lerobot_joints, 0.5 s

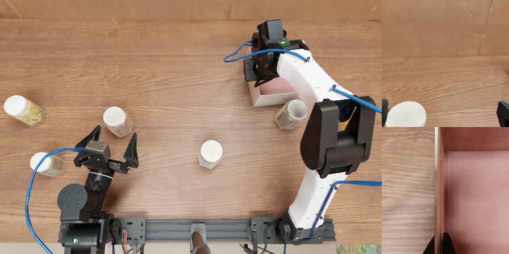R joints 8 123 95 -42 1 2, 489 -185 72, 34 3 -94, 10 -99 1, 3. L joints 1 1 1 -4 14 -2, 240 213 192, 97 -23 -6, -22 -97 6, 93. Camera 63 35 791, 31 -2 -95, 0 -100 2
{"right_j1.pos": 8.5, "right_j2.pos": 122.7, "right_j3.pos": 94.6, "right_j4.pos": -42.3, "right_j5.pos": 0.9, "right_j6.pos": 2.3, "right_grip.pos": 3, "left_j1.pos": 0.5, "left_j2.pos": 0.5, "left_j3.pos": 1.4, "left_j4.pos": -4.4, "left_j5.pos": 14.1, "left_j6.pos": -2.4, "left_grip.pos": 100}

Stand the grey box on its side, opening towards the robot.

{"right_j1.pos": 9.8, "right_j2.pos": 112.5, "right_j3.pos": 88.6, "right_j4.pos": -33.1, "right_j5.pos": -0.5, "right_j6.pos": 10.4, "right_grip.pos": 0, "left_j1.pos": 9.2, "left_j2.pos": 16.3, "left_j3.pos": 10.0, "left_j4.pos": -8.3, "left_j5.pos": 20.7, "left_j6.pos": 8.6, "left_grip.pos": 100}
